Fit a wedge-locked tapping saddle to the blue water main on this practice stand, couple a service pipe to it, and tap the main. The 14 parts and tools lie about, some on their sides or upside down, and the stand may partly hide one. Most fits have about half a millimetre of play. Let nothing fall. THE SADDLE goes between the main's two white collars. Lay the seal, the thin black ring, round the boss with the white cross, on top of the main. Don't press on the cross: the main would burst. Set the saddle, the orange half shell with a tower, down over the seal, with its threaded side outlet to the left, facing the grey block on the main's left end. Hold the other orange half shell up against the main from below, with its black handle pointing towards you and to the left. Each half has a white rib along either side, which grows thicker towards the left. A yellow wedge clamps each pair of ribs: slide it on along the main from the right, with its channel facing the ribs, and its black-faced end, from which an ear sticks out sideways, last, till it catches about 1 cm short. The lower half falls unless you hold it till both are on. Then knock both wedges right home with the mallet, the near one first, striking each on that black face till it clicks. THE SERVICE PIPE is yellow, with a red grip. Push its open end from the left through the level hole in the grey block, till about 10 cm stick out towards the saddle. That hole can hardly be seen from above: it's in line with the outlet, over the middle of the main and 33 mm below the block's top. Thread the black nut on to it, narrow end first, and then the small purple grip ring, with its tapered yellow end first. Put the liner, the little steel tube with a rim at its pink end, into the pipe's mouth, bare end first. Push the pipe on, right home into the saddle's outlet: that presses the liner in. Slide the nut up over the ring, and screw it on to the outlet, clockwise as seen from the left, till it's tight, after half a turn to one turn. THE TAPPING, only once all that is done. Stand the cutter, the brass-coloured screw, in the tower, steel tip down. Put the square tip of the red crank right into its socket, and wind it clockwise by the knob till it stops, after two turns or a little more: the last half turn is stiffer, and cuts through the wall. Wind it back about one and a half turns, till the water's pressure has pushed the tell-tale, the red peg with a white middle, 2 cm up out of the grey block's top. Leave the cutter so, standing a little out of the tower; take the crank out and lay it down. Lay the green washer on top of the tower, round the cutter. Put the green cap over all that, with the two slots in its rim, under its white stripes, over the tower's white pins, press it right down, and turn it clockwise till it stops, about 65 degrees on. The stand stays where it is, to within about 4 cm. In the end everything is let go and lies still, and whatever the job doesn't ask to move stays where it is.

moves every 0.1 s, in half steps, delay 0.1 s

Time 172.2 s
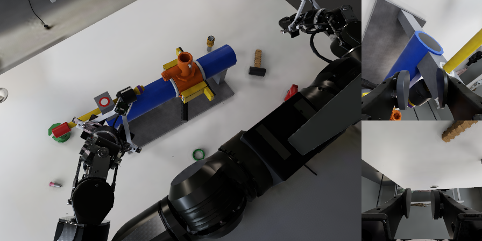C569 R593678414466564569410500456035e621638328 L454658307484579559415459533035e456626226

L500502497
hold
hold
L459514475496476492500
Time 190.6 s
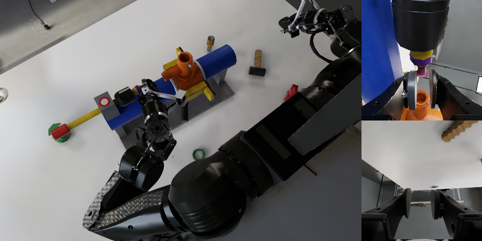C569 R593678414466564569410500456035e621638328 L477659341478532592482406528015e460647249

L491496496
L492498497500500500504
L497500498
hold
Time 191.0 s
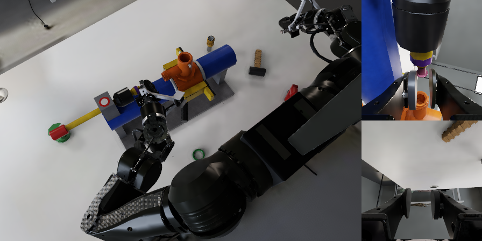C569 R593678414466564569410500456035e621638328 L476659340478531592482406527015e460647248

hold
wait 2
L502498501500500500514
L502498501500500500512
L502498501500500500507
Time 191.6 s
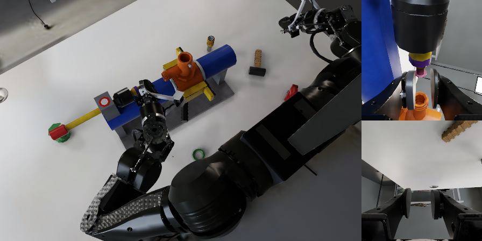C569 R593678414466564569410500456035e621638328 L475658340478531592482406527026e460647248

hold
hold
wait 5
Le520520490
Le542540484
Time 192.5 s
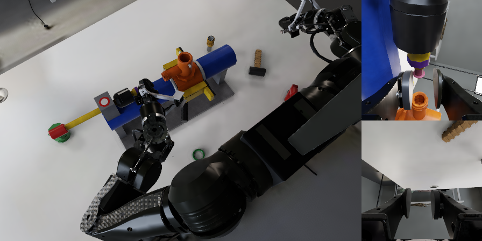C569 R593678414466564569410500456035e621638328 L475658340477531592483405528026e462648247

L503504500e557550480
L504506498e563550482
L500506497e569550484
L498508496e577552487
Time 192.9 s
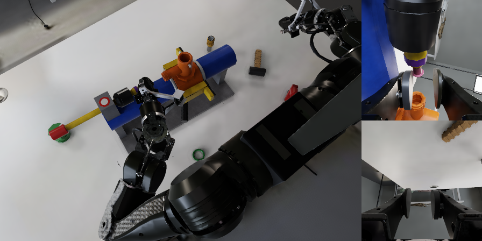C569 R593678414466564569410500456035e621638328 L476657341478530593483405526026e470655245

L495508494e584552490
L493510492e589548494
L493510492e586542499
L493510492
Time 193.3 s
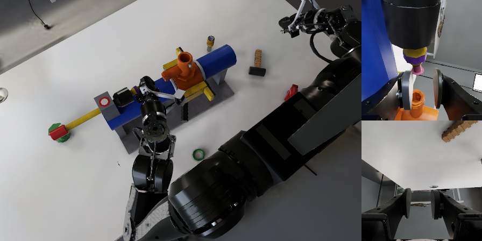C569 R593678414466564569410500456035e621638328 L476657341479529593483405526026e479661245

L493510492
L492508494
L494504495
L497502498
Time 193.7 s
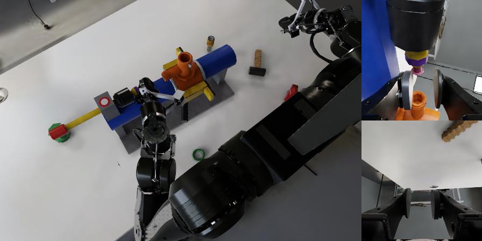C569 R593678414466564569410500456035e621638328 L475658340478530593482405527026e485664245

hold
hold
hold
L504498478499500502500
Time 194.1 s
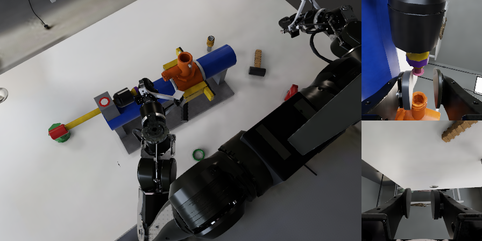C569 R593678414466564569410500456035e621638328 L475658340478531592482405527026e486664243

L506494458498500503500
L491498421495500504521e468458412
L470506396494498505521e454428377
L432518387488498509512
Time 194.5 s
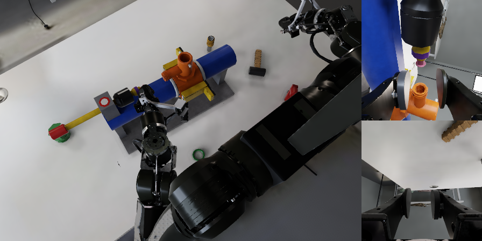C569 R593678414466564569410500456035e621638328 L475657330478530593482405527040e484660235

L411528395488498506500
L392520408490496507500
L389518418488498503500
L383506433490498503500
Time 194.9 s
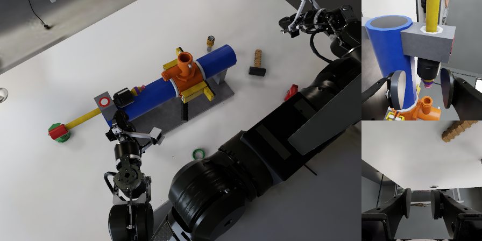C569 R593678414466564569410500456035e621638328 L456658311476532592483406528046e475640214

L377500441490496503500
L380494451492496501500
L385486457494498501500
L403486466496498499500
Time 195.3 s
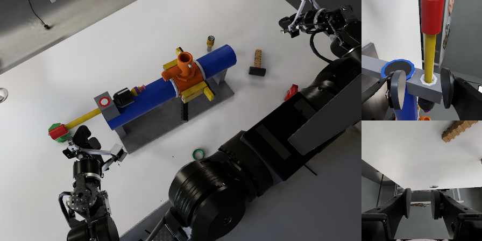C569 R593678414466564569410500456035e621638328 L436658302476535590482407532046e470628210

L417488474
L445490484498502499500
L460486490
L480488497
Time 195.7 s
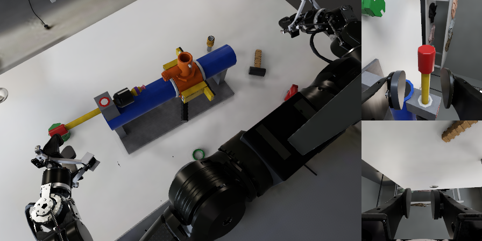C569 R593678414466564569410500456035e621638328 L422657297477538590480408534046e466623211

L490492503
L498494503
L496494502
L496494502
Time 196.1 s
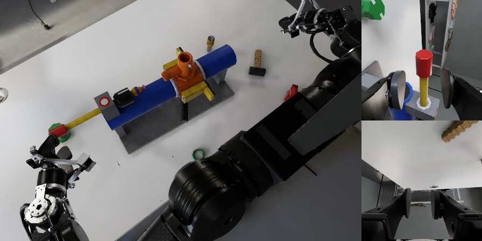C569 R593678414466564569410500456035e621638328 L422657297477538590480408534046e465623211

L496494502
L498494503
L499498502
hold
hold
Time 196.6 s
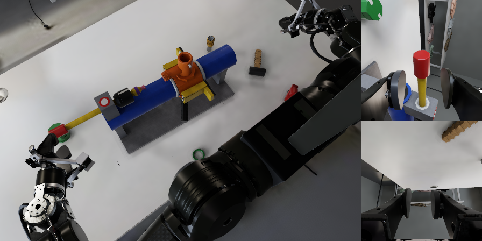C569 R593678414466564569410500456035e621638328 L421656297477537590481408534046e464623212

L493506512502500497500
L489514524504500495500
L486514539505500496500
L484512548507500498500
L490510544
